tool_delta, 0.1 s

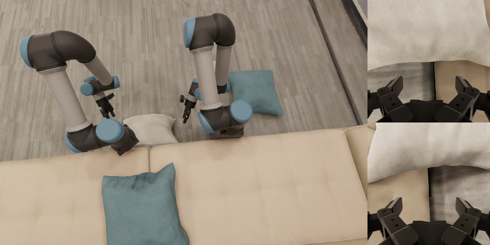R 3 1300 430, -32 63 -70, -2 74 67, 85. L -505 1285 436, 36 61 -70, 3 -76 -65, 85. Camera 1534, 0 95 30, 100 0 0

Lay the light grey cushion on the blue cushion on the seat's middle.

R498511502501504501501 L490487505500502501501
